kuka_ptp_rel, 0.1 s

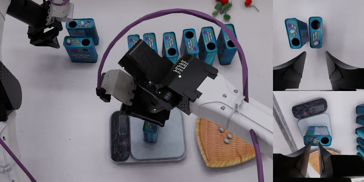R joints 51 106 96 -60 -11 -25, 232 21 160, 6 39 -92, 98 -19 -1, 20. L joints 5 141 140 -92 38 98, 471 278 124, 3 -61 -80, -100 2 -6, 55. Camera 1 13 855, 39 5 -92, 4 -100 -4

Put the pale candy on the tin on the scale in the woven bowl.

R: PTP_REL {A1 0.01, A2 0.07, A3 0.04, A4 0.05, A5 0.00, A6 0.01}
L: PTP_REL {A1 -0.03, A2 0.04, A3 -0.04, A4 -0.03, A5 -0.12, A6 -0.27}
L: GRIP(53.5)
